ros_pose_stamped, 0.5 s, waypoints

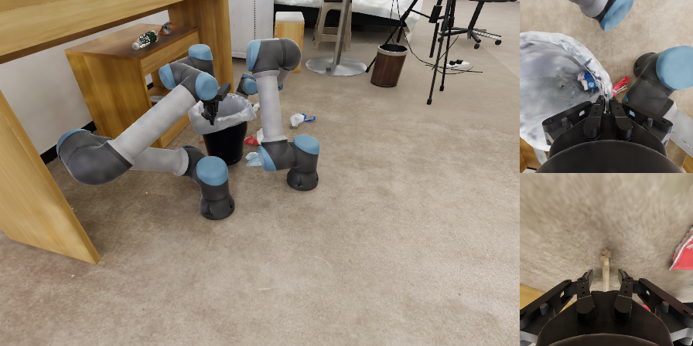R 592 -67 43, -13 48 -87, -96 -28 -1, 50. L 184 141 315, 10 -9 -99, -76 64 -13, 7. Camera -853 399 885, 71 -32 -63, -41 -91 0
right_pose: {position: {x: 0.5915, y: -0.0667, z: 0.0434}, orientation: {x: -0.775, y: 0.578, z: 0.204, w: 0.156}}
right_gripper: {position: 0.0499}
left_pose: {position: {x: 0.1841, y: 0.1407, z: 0.3145}, orientation: {x: -0.419, y: 0.905, z: -0.060, w: 0.028}}
left_gripper: {position: 0.0068}

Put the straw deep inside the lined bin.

right_pose: {position: {x: 0.5879, y: -0.0548, z: 0.0223}, orientation: {x: -0.776, y: 0.576, z: 0.204, w: 0.156}}
right_gripper: {position: 0.0496}
left_pose: {position: {x: 0.1841, y: 0.1407, z: 0.3144}, orientation: {x: -0.419, y: 0.906, z: -0.060, w: 0.028}}
left_gripper: {position: 0.0000}
